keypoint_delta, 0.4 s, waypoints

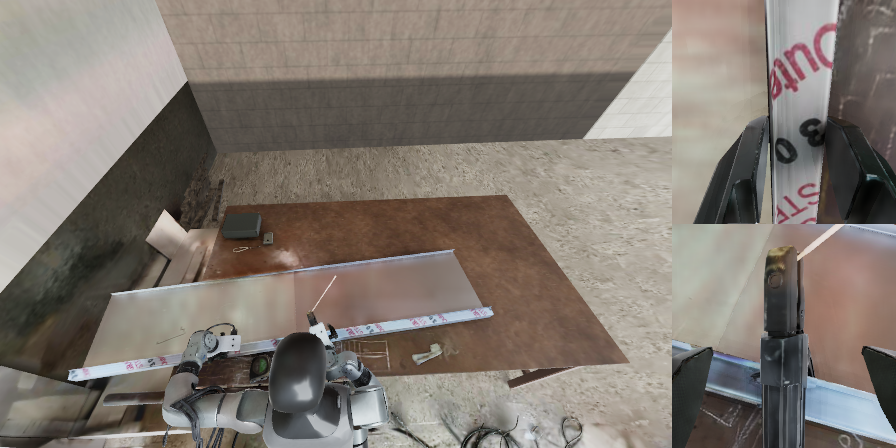R -71 936 309, -32 54 78, 92 -3 40, 82. L -410 1013 262, 12 99 7, 13 6 -99, 29. Camera 1052, 0 75 66, 100 0 0

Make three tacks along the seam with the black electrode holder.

R507534483526500512471501488 L501503498501497531508501472
